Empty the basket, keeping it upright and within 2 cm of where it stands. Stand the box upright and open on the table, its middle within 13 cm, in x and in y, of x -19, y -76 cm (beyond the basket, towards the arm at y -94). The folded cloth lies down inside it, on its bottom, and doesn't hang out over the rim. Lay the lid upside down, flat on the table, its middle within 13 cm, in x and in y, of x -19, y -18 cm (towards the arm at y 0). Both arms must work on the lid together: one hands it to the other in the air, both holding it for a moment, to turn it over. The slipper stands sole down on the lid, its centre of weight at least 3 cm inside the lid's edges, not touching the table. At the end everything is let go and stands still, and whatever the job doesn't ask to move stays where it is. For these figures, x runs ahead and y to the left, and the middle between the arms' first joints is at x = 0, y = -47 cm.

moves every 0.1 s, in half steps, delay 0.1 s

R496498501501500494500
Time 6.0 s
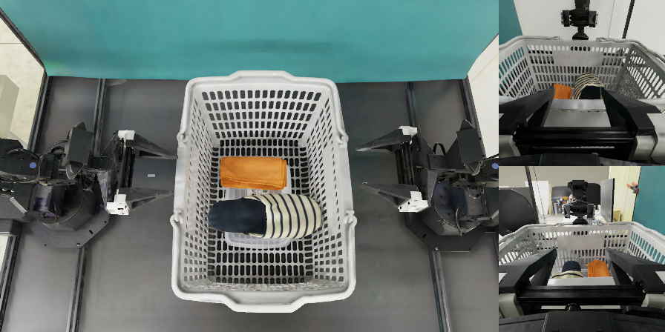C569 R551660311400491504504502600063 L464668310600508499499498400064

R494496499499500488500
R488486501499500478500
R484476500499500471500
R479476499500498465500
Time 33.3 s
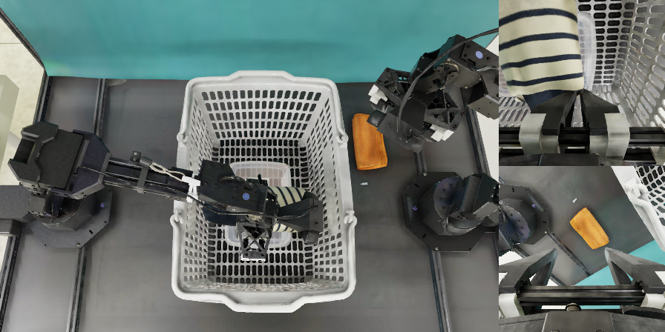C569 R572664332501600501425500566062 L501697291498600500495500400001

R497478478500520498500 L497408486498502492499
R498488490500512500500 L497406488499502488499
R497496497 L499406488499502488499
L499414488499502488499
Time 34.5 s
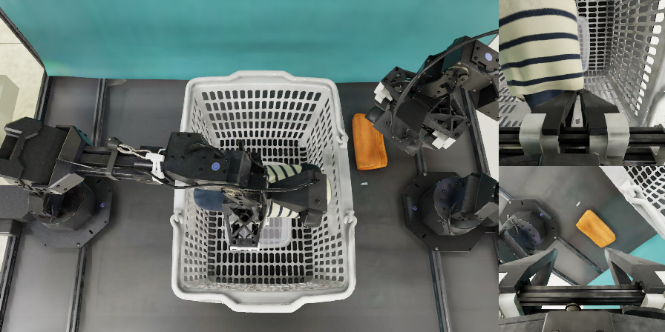C569 R571661329501600501431500572062 L500667291509600499494499400001

L502476489
L502476489
L501476487
L502486489
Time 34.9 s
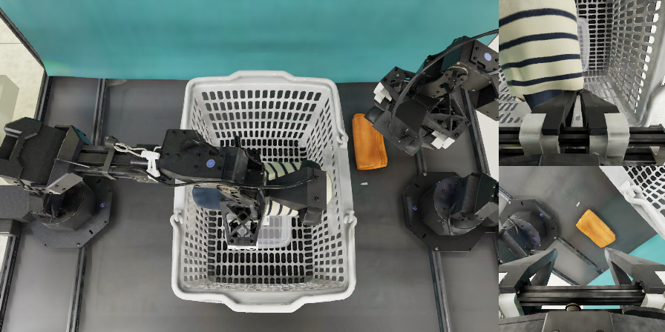C569 R571661329501600501431500572062 L500663291511599499494500400001

L503494489
L504498491
L505498488
L505498488
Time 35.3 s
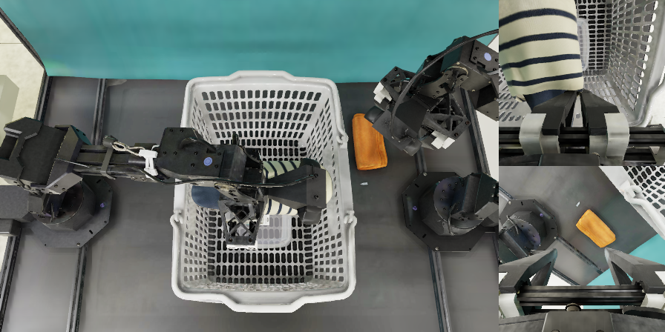C569 R571661329501600501431500572062 L500662291511599499494500400001

L506500490
L506502490
L504504491
L504506491
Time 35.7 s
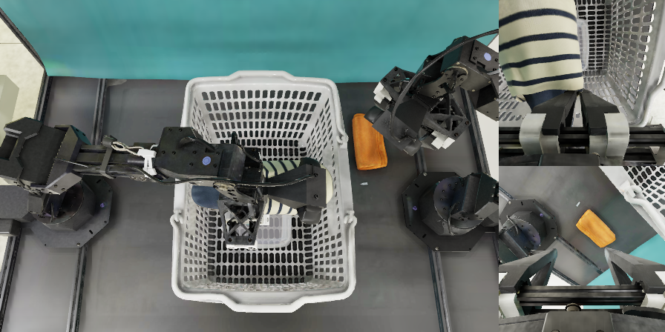C569 R571661329501600501431500572062 L500662290512599499494500400001

L504504493
L503504495
L503506497
L503506497
L503506497
L503506497
L503506497
L503506497
L503506497
L503506497
L503506497
L503508497
L503506497
L503508497
L503508497
L503506497
L492490502500506498499
L483472508499510494499
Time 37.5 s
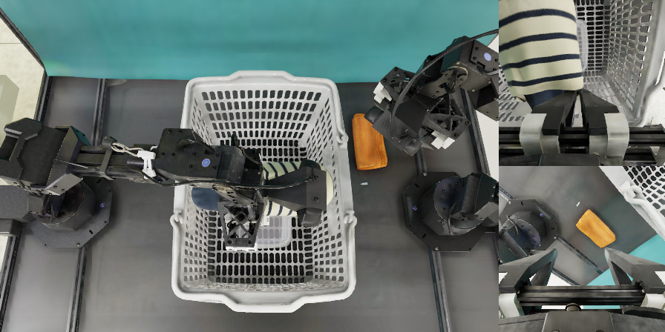C569 R571661329501600501431500572062 L500661290512599499493500400001

L467450518498518492499
L455434526497524488499
L454436532498520490499
L447454544499524494499
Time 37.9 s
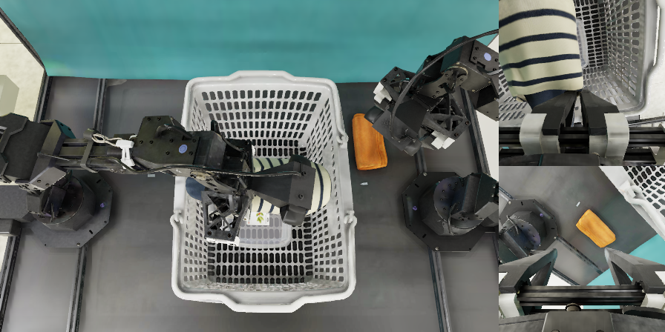C569 R571661329501600501431500572062 L494652292518598496479500402001

L441470552501528498499
L445480546502524500499
L444492551502526501499
L441504554503530505499
